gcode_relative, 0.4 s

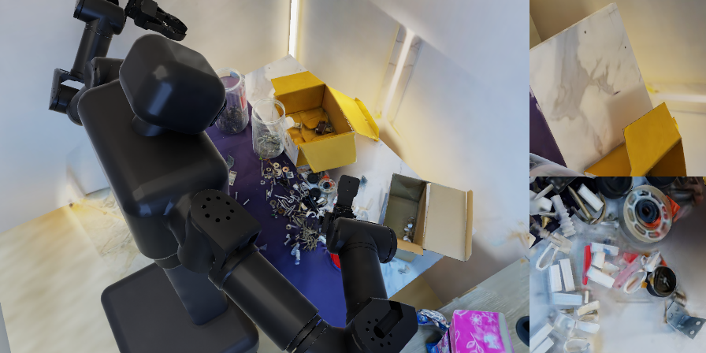R 372 -172 42, 35 42 -84, 72 -69 -5, 14. L 261 539 247, 69 -42 -59, -49 -87 3, 26. Camera -70 -553 1097, 27 48 -83, 86 -51 -1

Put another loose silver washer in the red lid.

T1 G91 G1 X-2.8 Y-79.0 Z-0.2 A-3.3 B0.0 C-6.0 S0.0
T2 G91 G1 X0.0 Y0.0 Z0.0 A0.0 B0.0 C0.0 S25.8
